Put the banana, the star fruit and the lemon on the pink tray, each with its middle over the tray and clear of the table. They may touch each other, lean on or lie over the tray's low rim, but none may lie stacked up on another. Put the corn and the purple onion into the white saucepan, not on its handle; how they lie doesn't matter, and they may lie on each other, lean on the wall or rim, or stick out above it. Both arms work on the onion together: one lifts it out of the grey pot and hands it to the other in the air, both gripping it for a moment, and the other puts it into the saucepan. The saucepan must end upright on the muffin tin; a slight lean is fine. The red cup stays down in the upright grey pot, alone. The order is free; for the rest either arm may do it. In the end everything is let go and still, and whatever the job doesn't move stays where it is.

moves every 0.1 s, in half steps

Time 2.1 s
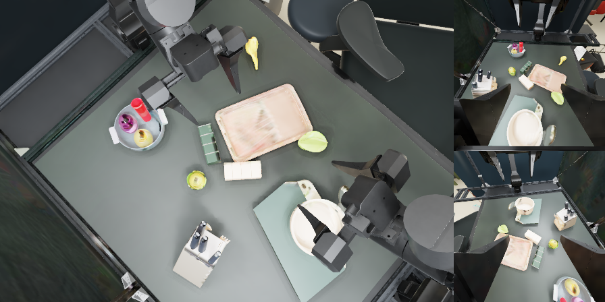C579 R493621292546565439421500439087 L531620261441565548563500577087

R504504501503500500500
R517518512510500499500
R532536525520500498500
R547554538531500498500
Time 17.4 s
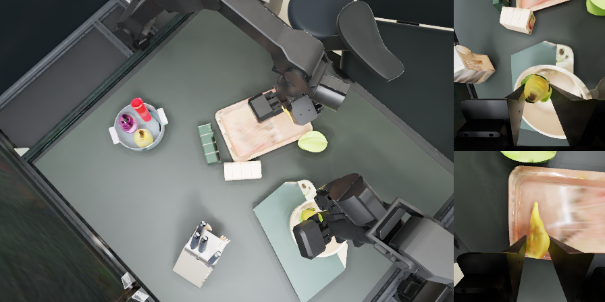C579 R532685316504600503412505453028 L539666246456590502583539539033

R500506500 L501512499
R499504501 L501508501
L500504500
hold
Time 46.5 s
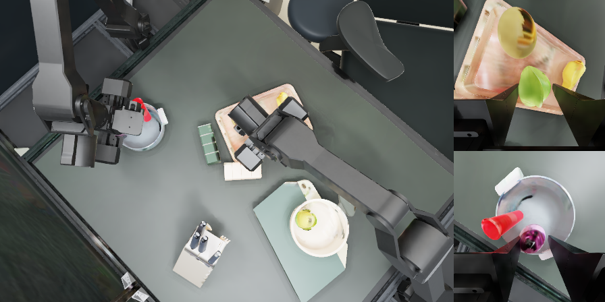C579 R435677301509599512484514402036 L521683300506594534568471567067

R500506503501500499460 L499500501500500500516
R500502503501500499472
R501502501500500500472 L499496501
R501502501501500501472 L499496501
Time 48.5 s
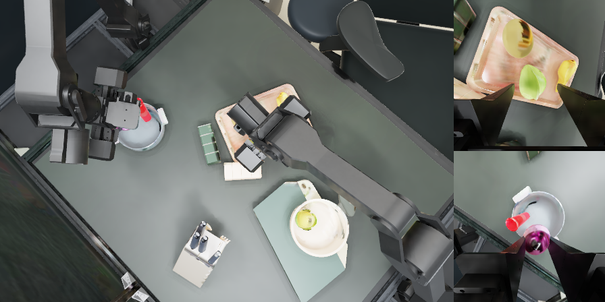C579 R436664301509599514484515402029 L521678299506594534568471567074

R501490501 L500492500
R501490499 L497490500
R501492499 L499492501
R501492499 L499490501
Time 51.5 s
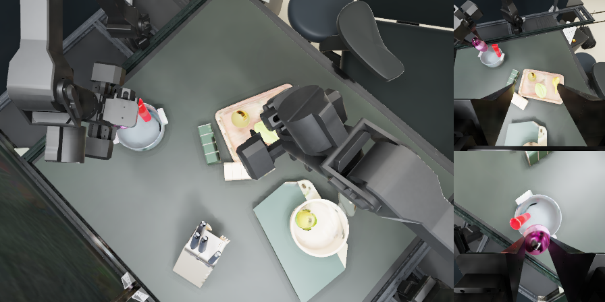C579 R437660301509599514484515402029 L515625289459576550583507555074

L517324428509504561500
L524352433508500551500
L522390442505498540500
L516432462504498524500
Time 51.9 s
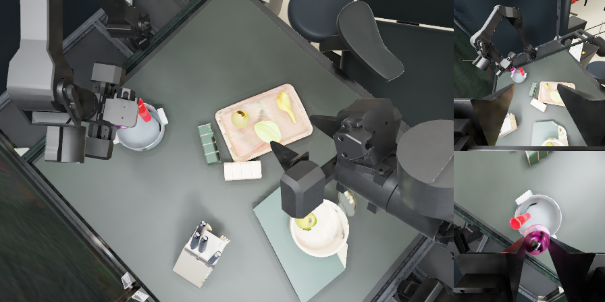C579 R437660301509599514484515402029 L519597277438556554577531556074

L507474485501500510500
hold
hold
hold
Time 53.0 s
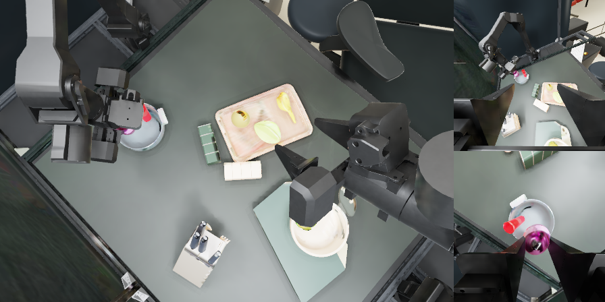C579 R440661297508600505489506401029 L519596276437555554576533555074

R532504455470484501490
R539500448466482502490
R546496444462480501490
R553488440458478499490
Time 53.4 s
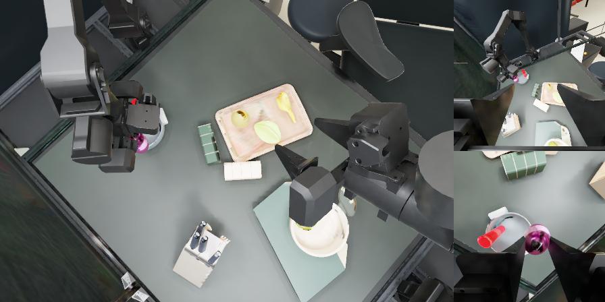C579 R448661286509598481502481402029 L519596276437555554576533555074

R562480440453478498490
R570472443452476496490
R579462449451476495490
R586454453448476492490
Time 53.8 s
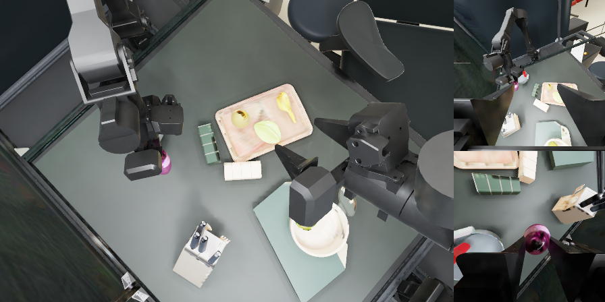C579 R463655275518586452516449415029 L519596276437555554576533555074

R590444463448474489490
R592436475448474486490
R592428486449476485490
R591424496451478484490
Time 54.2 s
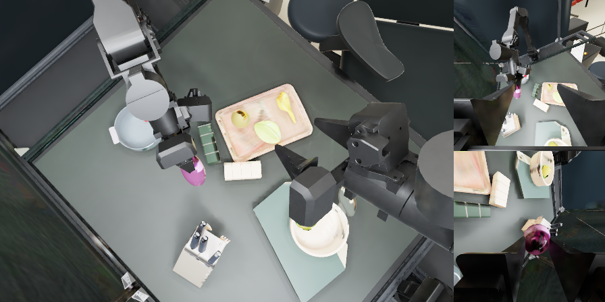C579 R482642270536562430522421442029 L519596276437555554576533555074

R586418509452478482490
R580418520454480481490
R572418528457480481490
R563422534461482479490
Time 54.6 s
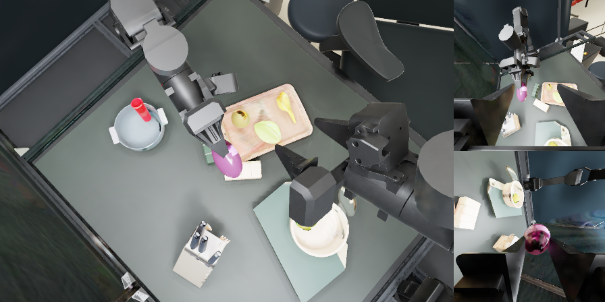C579 R498625274553532421516405472029 L519596276437555554576533555074

R553424541465484478490
R544434543469484480490
R535440542473486481490
R528450537478488483490
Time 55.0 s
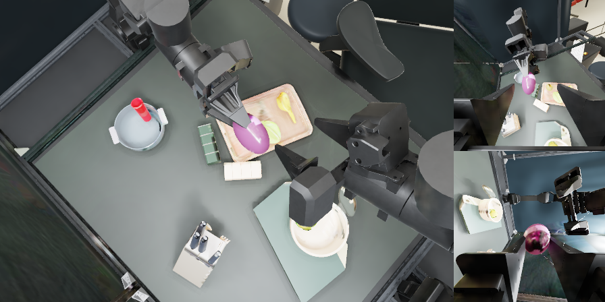C579 R507612282564507423504400494028 L519596276437555554576533555074

R519462531482492487490
R512472524487494490490
R507484516493496496490
R503494506
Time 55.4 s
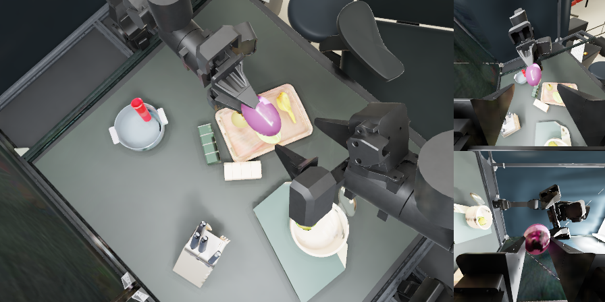C579 R509606287567497426498400502028 L519596276437555554576533555074

hold
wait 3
L474518522
L428550558
L417564566
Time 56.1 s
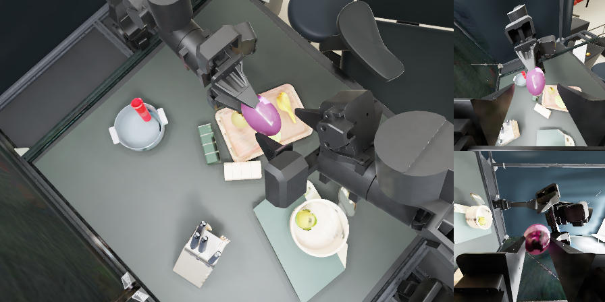C579 R509606287567497426498400502028 L511602283437555554576533556074

L453540537
L490508510
hold
hold
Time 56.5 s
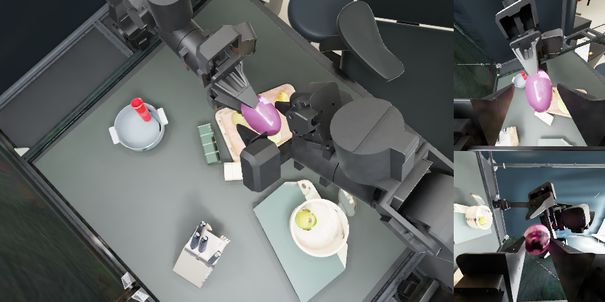C579 R509607287567497426498400502028 L507605286437555554576533556074

hold
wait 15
L499498499500498500460
L500498500500500500460
L500500500501500501460
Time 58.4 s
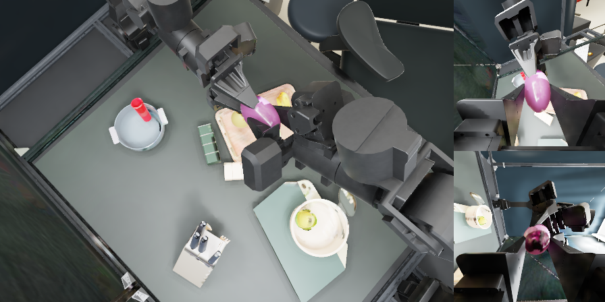C579 R509607286567497425498400502028 L507605286437555555577533555035

L501504501500500500463
L499502499500498500468
L500500500500500500469
L499500499500500500469
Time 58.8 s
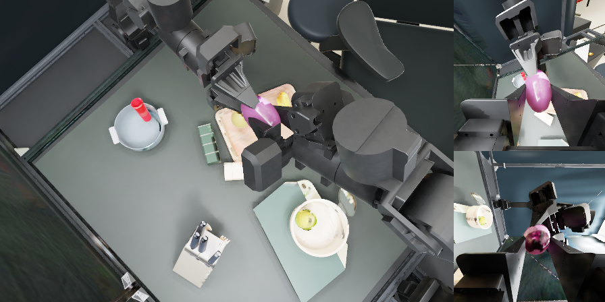C579 R509607287567498426498400502028 L507605286437555555576533556032

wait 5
R500500500500500500540
R500496500500500497540
R500500500500500500539
R500502500500502500518
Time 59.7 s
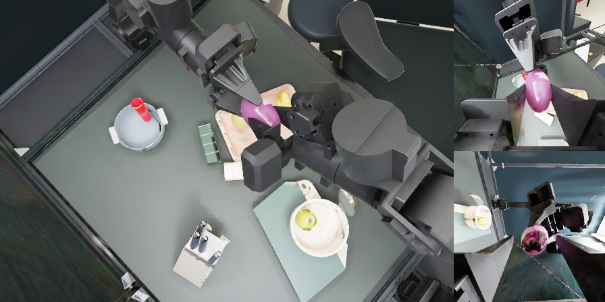C579 R509606287567497426498400502072 L507605286437555555576533556032

hold
hold
hold
R499504499
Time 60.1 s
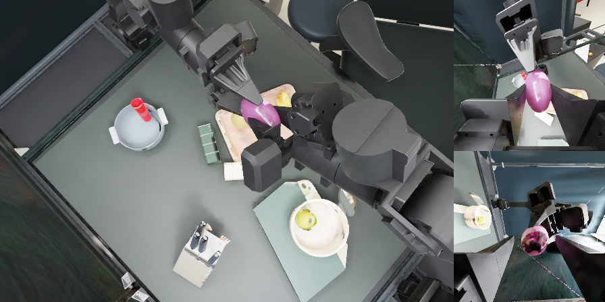C579 R509606287566496425497400503071 L507605286437555555576533556032

R496498504 L506490497
R491488511 L509480492
R488484514 L512476489
R486482514 L512476489
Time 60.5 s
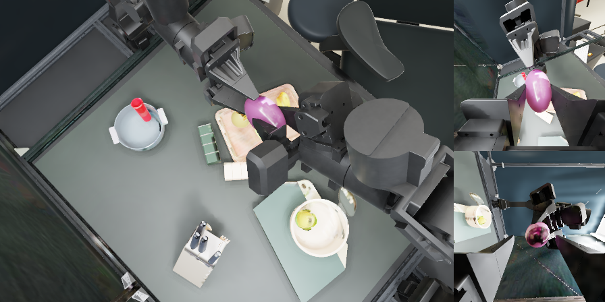C579 R507604288566497425498400502071 L509602285436555555576533556032

R486484514 L512474489
R488484514 L513474490
R491490508 L509484494
R497494503 L503494497
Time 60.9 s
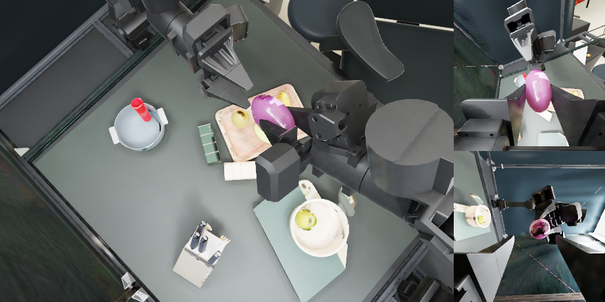C579 R505602291566497425498400502071 L511597283436554555576533556032

hold
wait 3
L502518493496498493490
L513560471492490474490
L534618443485478450490
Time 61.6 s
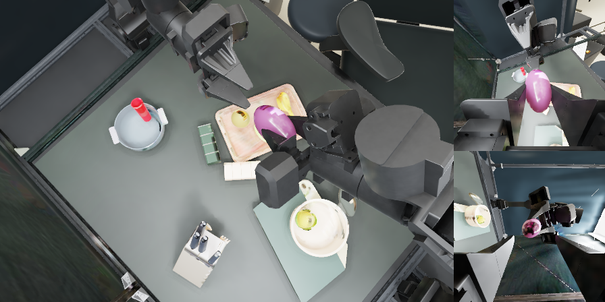C579 R505601290566497425498400502071 L513605279441564549577527558032

L558660413476466432490
L584674388470458423490
L607664372468452420490
L623644368465450423490
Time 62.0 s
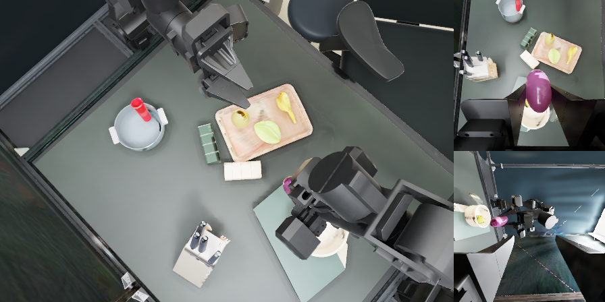C579 R505601290566497425498400502071 L530637256472594518563503577032

L624610378466454433490
L605576404470462449490
L568540440479476470490
L530516477492490489490
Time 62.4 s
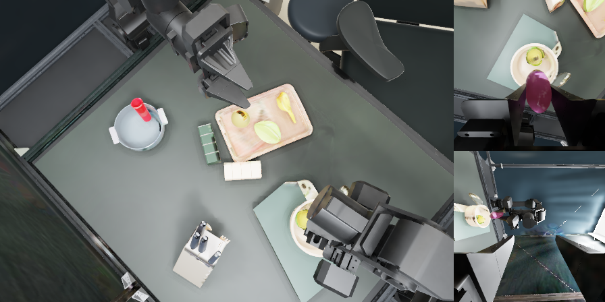C579 R505601290566497425498400502071 L548650239501600498544502590032

L506504494
hold
hold
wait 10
R491500508 L501510499
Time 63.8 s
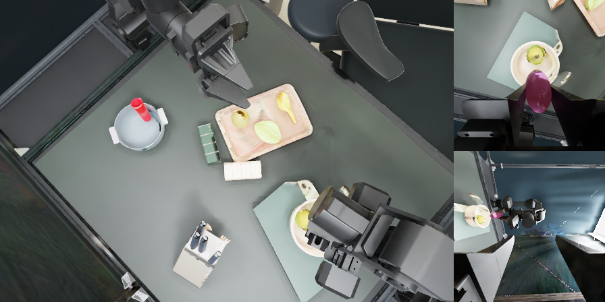C579 R505601291566497425498400502071 L548651239501600498544502590032

R484500518 L500522500
R480502522 L500530500
R481500521 L499530501
R483502519 L500526500
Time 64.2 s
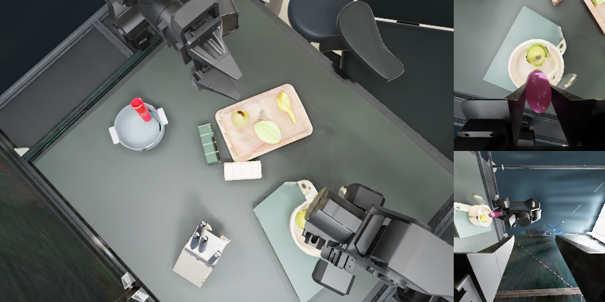C579 R501602295566497425498400502071 L548656239501600498544502590032

R484502518 L500524500
R487500515 L500520500
R487500512 L499518501
R487502512 L499516501
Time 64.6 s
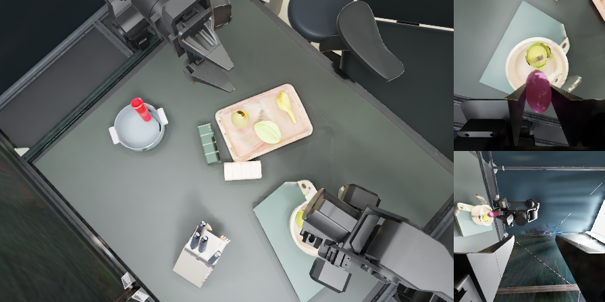C579 R499602298566496425498400503071 L548660239500600498544502590032

R488502511 L500516500
R491500511 L500516500
R493500510 L500512500
R491500508 L500512500
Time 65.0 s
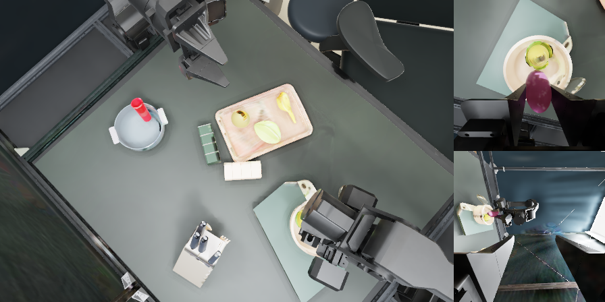C579 R497602300566496425497400503071 L548663239500600498544502590032

R493500507 L500510500
R493500507 L499510501
R493502507 L500510500
R493500507 L499510499
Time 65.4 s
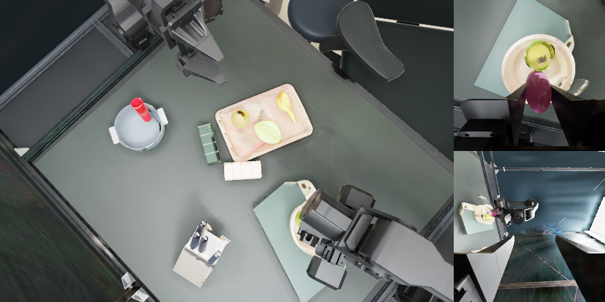C579 R495602301566496425497400503071 L548665239500600498544502590032

R493498507 L500510500
R496500507 L500510500
R494502506 L500510500
R494500506 L500510500
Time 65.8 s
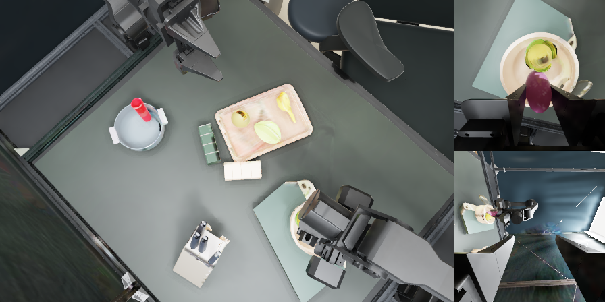C579 R494602302566496425497400503071 L548666239500600498544502590032

R493502507 L500510500
R493500507 L500510500
R494500506 L499506501
L500504500
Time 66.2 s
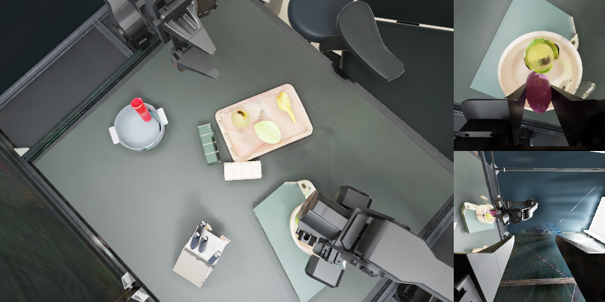C579 R493602303566496425497400503071 L548668239500600498544502590032

hold
hold
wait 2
L499500501500500500520
L499500501500500500520
